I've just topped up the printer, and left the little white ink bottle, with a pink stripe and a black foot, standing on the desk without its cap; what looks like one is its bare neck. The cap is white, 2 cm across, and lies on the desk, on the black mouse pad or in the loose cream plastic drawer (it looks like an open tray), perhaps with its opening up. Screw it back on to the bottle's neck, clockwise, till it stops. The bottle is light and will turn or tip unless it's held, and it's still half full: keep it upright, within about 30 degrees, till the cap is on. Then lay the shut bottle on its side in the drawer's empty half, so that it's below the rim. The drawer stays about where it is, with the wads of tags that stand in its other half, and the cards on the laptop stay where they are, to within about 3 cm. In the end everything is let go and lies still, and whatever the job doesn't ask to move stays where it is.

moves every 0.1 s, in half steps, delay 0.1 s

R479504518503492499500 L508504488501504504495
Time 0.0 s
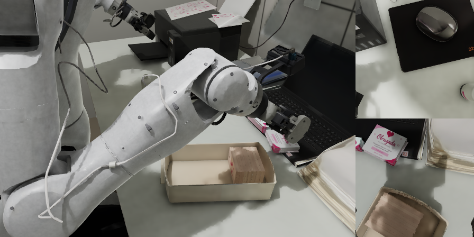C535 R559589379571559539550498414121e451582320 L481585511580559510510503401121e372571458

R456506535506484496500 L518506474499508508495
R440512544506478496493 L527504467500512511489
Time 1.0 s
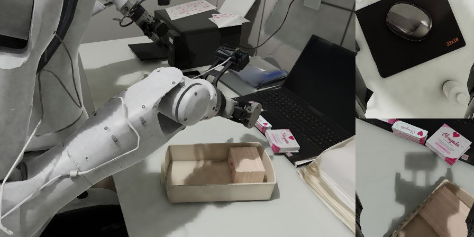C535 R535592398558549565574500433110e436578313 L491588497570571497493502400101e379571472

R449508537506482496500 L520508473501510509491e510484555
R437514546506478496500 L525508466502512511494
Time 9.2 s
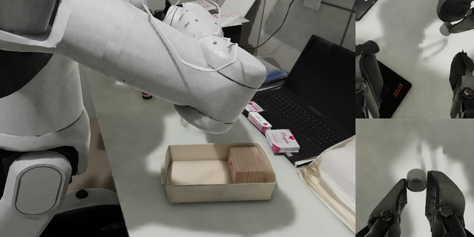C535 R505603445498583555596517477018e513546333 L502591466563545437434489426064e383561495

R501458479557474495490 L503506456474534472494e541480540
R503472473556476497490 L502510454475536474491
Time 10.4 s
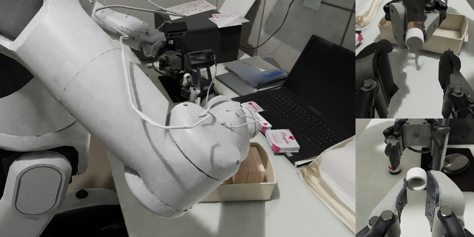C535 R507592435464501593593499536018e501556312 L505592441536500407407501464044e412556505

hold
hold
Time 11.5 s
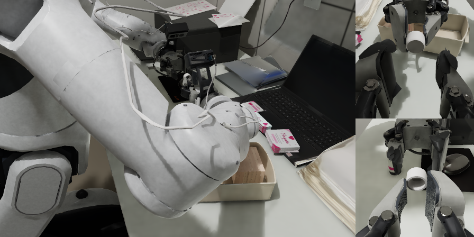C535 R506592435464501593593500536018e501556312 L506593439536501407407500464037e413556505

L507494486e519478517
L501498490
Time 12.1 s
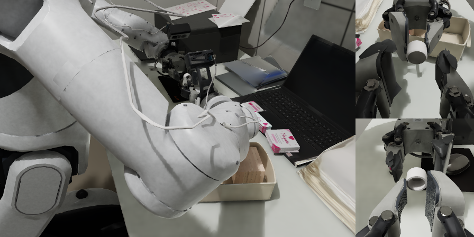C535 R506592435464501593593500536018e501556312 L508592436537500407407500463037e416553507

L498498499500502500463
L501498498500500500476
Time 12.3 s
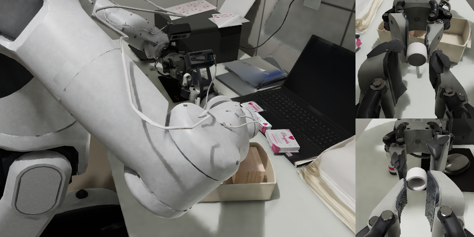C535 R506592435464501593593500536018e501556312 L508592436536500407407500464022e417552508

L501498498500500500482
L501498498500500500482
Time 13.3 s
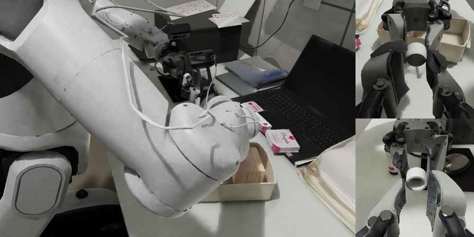C535 R506593435464501593593500536029e501556312 L508592436536501407407500464019e417552508

hold
hold
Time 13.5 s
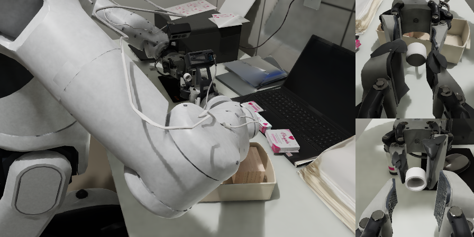C535 R506592435464501593593500536039e501556312 L508592436536500407407500464019e417552508

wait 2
R502500477500500500507 L494502523505500504490
R503500455500500500507 L487502544512498508490
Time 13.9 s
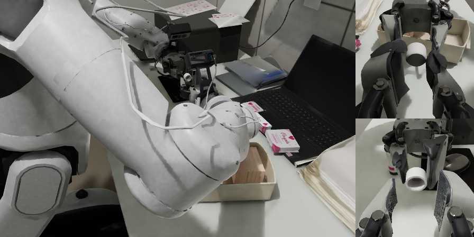C535 R506592435463500593593500537041e501555311 L508592436536501407407500464019e417551508

R474514461496518499512 L488504547532496524490
R438524482494534500509 L490504535546494538490
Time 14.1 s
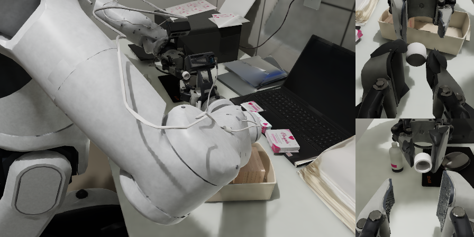C535 R507593431467501594594499533047e499555307 L507593441537510408407497462019e415548511

R404528500492536504510 L491494525552496540490e492418546
R404528513492536504506 L492496523556496541490e512420538
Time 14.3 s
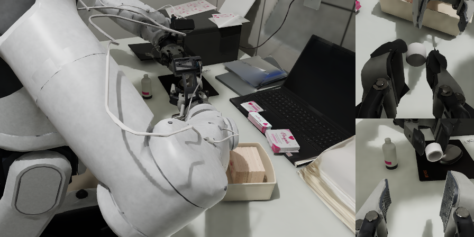C535 R501595430480504598598498520054e495555302 L506594445537530412410490458019e412542515

R408526531494530504510 L493498521555498543490
R414530546497524503507 L493498521555498543490
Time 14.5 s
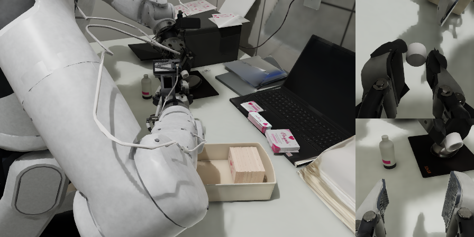C535 R490599433497507600600499503060e489559300 L506595448530556423413483453019e415534519

R430528564499514502512 L496496522556498541490
R440528574499506504508 L500494517552498540490
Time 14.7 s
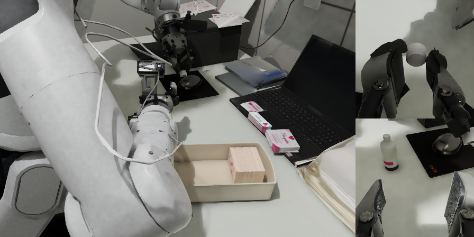C535 R485601437502508600600499498065e486563303 L505596450523571434417479449019e419530519

R453530579499506502513e463558568 L500496517552496540490
R453530579499506502509e458556570 L502496520552496540490
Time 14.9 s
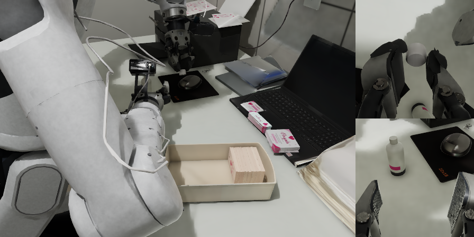C535 R478605447504508600600499496074e483570311 L504596453509588453422477442019e429527517

R457532578499508502512 L502498520552496540490
R461532580498506499508 L503500520552494540490
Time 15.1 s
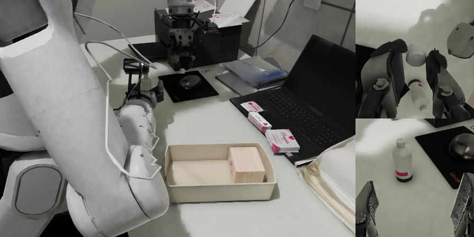C535 R475608455508508599600500492082e479575318 L504596456495596471427477436019e439525513

R468542572498504499505 L503500520551494541490
R479548565 L503500522551494541490
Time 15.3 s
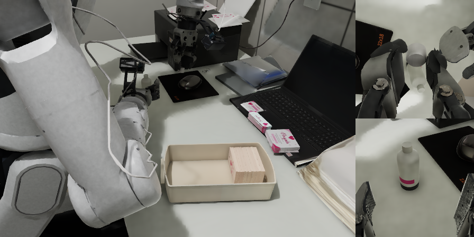C535 R471612463509509599600499491086e476578326 L503596456480597487432477430019e451519506

R492544546 L506498530546496531490
R499534532 L508498532539498522490e571414415
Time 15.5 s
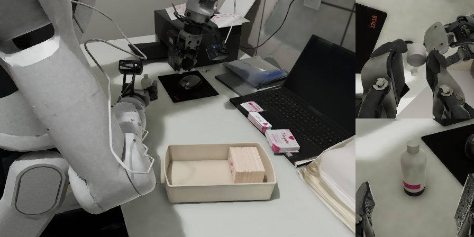C535 R470616468510509599600499490086e474580332 L503596458468595501436479426019e461510498

R501520515 L505498523522498510490
R502506505 L507500515508500501490
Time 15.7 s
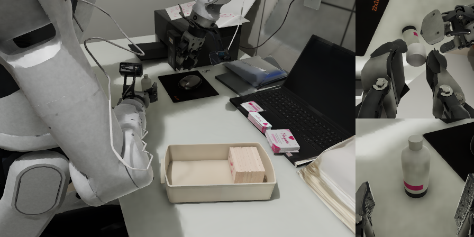C535 R470619469509509599600499491086e473581335 L503595460463593510437483424019e465505493

L502500507
hold
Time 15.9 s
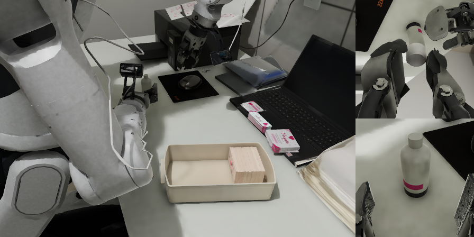C535 R470619469510509599600499491086e473581335 L503595461463593510437483424019e466504492

hold
hold
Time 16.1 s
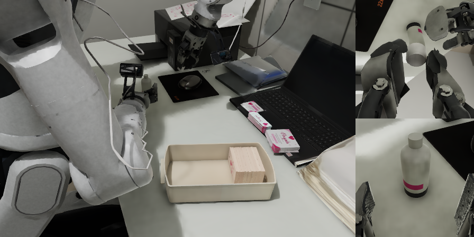C535 R470619469509509599600499491086e473581335 L503595461463593510438483424019e466504492

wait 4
R501514522500500500485
R502524537500500500485
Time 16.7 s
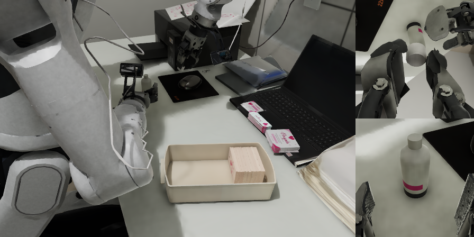C535 R470619470509509599600499491084e473581336 L503595461463593510438483424019e466504492

R503524539500500500490
R503514520
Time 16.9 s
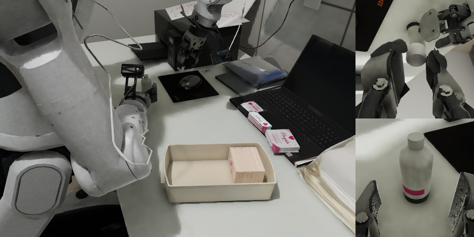C535 R470622475509509599600500491072e472581341 L503595461463593510438483424019e466504492

R504508518500502500491
R503504522500500500491
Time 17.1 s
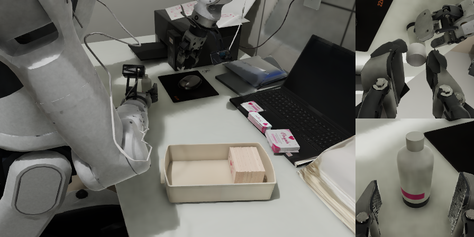C535 R471623476510509599600499490069e471581344 L503595461463593510438483424019e466504492

R500502523500500500494
R502502513
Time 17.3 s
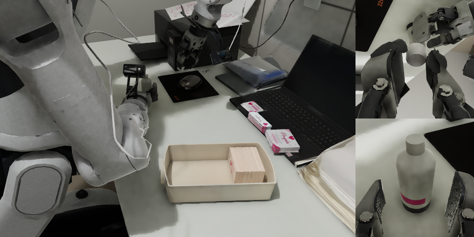C535 R471623479509509599600499491064e471581346 L503595461463593510438483424019e466504492

R500502511500500500490
R502502511500500500491
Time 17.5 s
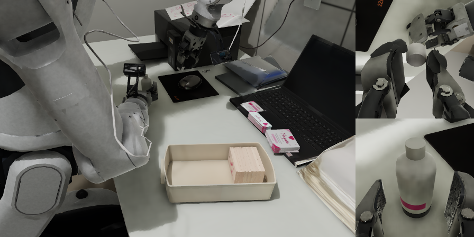C535 R471624480510509599600500490060e471581347 L503595461463593510438483424019e466504492

R503502516500500500494
R501502515
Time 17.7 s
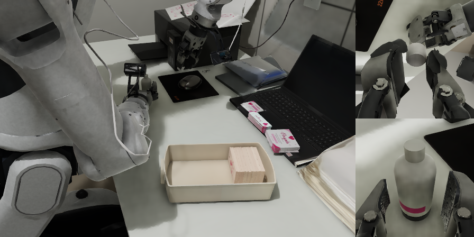C535 R471624481509509599600500491055e470581349 L503595461463593510438483424019e466504492

R501502515
R501502509
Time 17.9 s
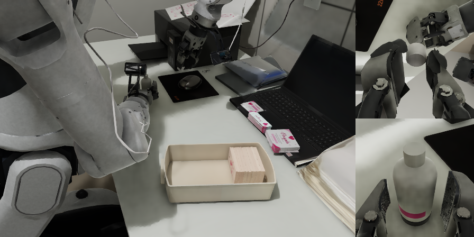C535 R471624482509509599600500491054e470581350 L503595461463593510438483424019e466504492

R501500503500500500460
R500500500500500500460
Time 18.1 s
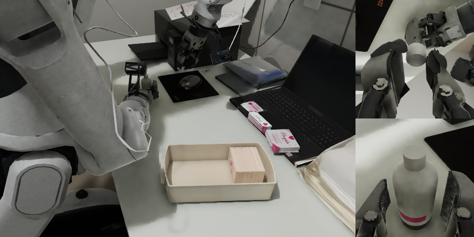C535 R471624483509509599600500491042e470581351 L503595461463593510438483424019e466504492

R500500500500500500460
R500500500500500500461
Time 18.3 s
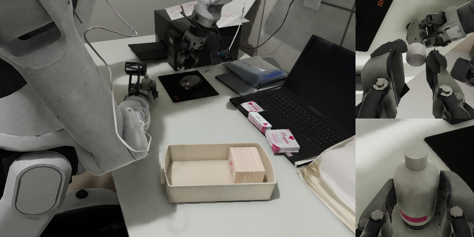C535 R471624483509509599600500491040e470581351 L503595461463593510438483424019e466504492

R500500500500500500461
R500500500500500500461
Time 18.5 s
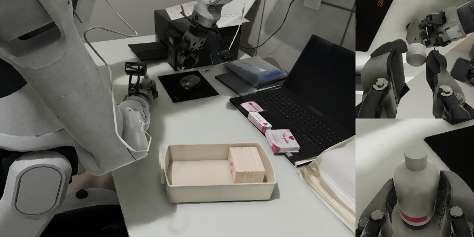C535 R471624483509509599600500491040e470581350 L503595461463593510438483424019e465504492

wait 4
R505492493 L495504496503480492490
R507484486 L488508492505460485490
R518482466500506500490 L481508489507442479490
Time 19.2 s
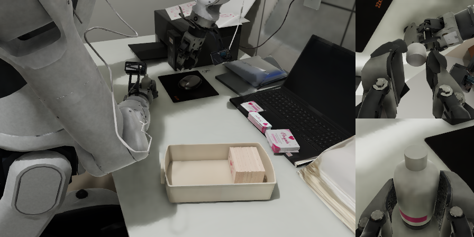C535 R472623482509509599600500491040e471581348 L502597460467594506449488415019e463503495

R526484452500510500490 L476508483507430473490e461474545
R526496437499514502490 L473508482507426473490e453484549
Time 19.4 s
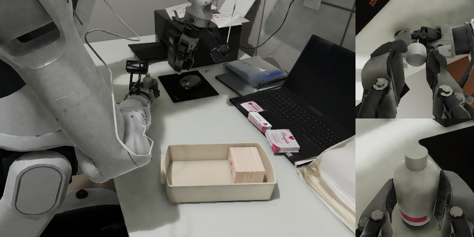C535 R474621479512509599599499488040e472581345 L501598458473596502466493406019e461502498

R528502432499518502490 L471508486509426474490
R528506427499518502490 L473508482507424475490
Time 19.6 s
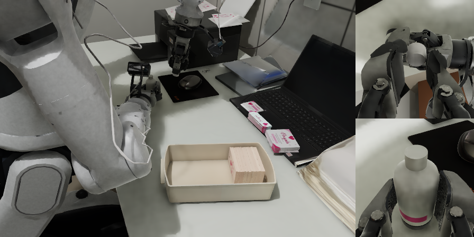C535 R478621471519509598598500481040e472581337 L498599457487599500501500400019e455502505

R527504429500518500490 L471508479505424479490
R529504430500518500490 L473508480505418485490
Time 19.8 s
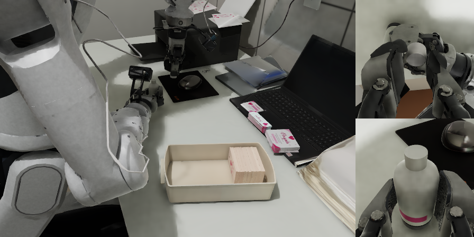C535 R481621463526509596597499474040e471581331 L495600453494600496526498403019e452502507

R527502429500518500490 L480508497512404489490e512424477
R523502442499514502490e476498453 L478508509515382495490e509448482
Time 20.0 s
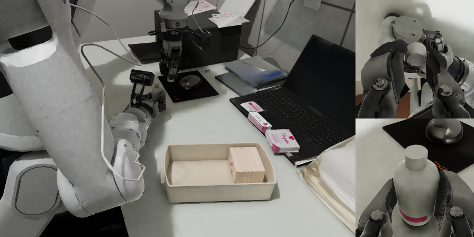C535 R485621457532509594595499468040e469581326 L495600450498600493542495409019e452499507

R515504459499510502490e478498467 L469510515515364499490e509452480
R508502477500506500490 L464512519517348506490e512454479
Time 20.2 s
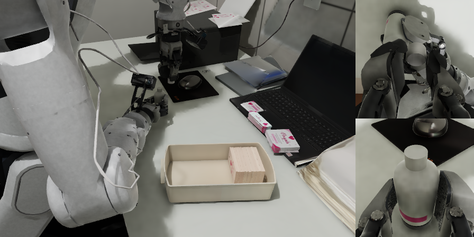C535 R486621452536509593593500464040e468580323 L495601447501600491560492420019e452496506

R501502492 L456514527519334511490e511464481
L449514535521322518490e508480488
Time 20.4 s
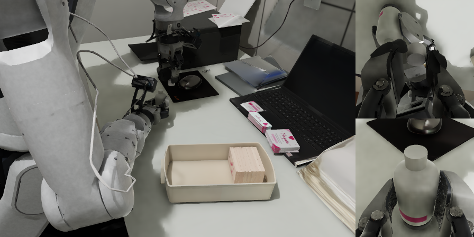C535 R487621451536509593593499464040e467580322 L496601444505599488579489440019e453494505

L438516542522318523490e501502498
L432516542518318526490
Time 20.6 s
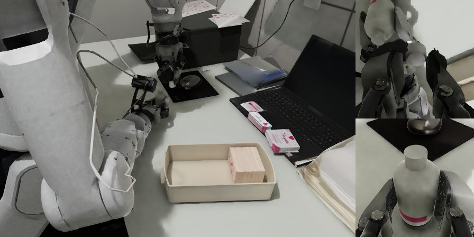C535 R487621451536509593593499464040e467580322 L496602444508599489593489464019e453494504

L425516533513328528490
L435514522511370523490e479568529
